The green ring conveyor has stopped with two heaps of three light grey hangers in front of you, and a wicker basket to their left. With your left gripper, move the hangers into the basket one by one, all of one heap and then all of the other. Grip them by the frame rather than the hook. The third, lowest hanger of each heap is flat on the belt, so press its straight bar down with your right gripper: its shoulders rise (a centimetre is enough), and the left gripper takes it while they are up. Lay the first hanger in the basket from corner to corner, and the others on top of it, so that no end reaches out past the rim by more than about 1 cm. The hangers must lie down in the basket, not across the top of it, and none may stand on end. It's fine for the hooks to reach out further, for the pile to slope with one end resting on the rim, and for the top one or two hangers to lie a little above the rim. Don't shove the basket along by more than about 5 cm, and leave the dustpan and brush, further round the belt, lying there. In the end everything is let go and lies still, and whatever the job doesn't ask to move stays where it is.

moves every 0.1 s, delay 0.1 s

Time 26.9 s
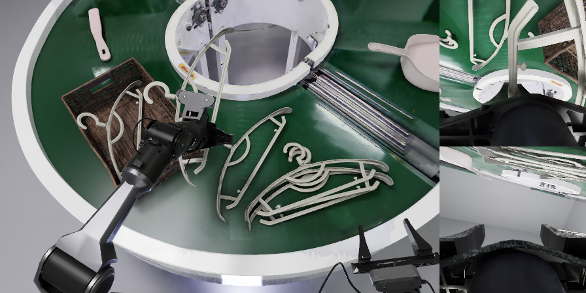C561 R574678298494507600403525493084 L479668352521575563403506525010

L452496527505489511491
L452498527504489511491
L451498525504489512491
L450498524503490513491
L450497522503490513491
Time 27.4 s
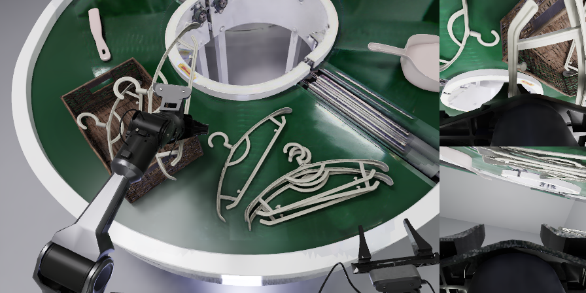C561 R574678298494507600403525493084 L461669358501577564401493511010

L449497520503490513491
L448498519502489513491
L447498518502489513491
L446497515501489513491
L446497513501490513491
